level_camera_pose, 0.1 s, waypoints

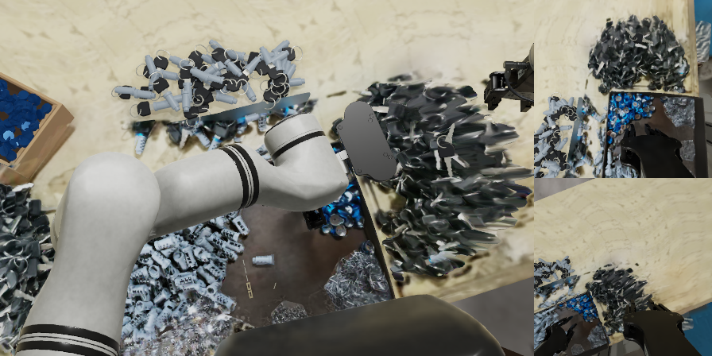R 314 830 294, 0 100 0, 100 0 -6, 35. L 57 956 186, 7 100 5, 35 3 -94, 28. Camera 1016, 0 97 23, 100 0 0
R579707324500600500600500494035 L514739297507600505535503406028

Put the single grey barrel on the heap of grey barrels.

R579707323499600500600501493036 L510739292504600503527502404028
